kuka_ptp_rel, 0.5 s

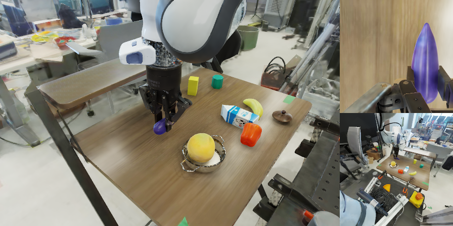R joints 11 42 5 -105 -6 148 -78, 624 179 63, 0 1 -100, -99 -14 0, 27. Camera 302 469 402, 59 -57 -58, -70 -71 -1

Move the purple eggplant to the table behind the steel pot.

PTP_REL {A1 0.10, A2 3.55, A3 -0.05, A4 1.82, A5 -0.73, A6 1.54, A7 0.64}
GRIP(0.0)
